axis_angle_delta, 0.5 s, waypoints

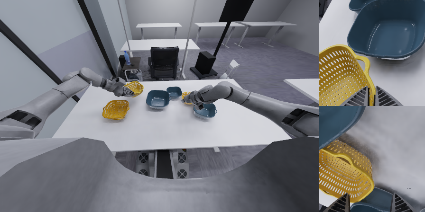R 439 -198 97, 65 9 -76, -43 86 -27, 59. L 447 249 149, 38 -53 -76, -93 -21 -31, 6. Base. Head 0 50. Camera -113 25 672, 64 0 -77, 0 -100 -1

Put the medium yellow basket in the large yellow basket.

right position: 0.0 0.0 0.0; gripper: 6.0
left position: 0.3 -0.1 1.1; rotation: -0.50 -0.66 0.56 1.9; gripper: 0.0
base: 0.0 0.0 0.0
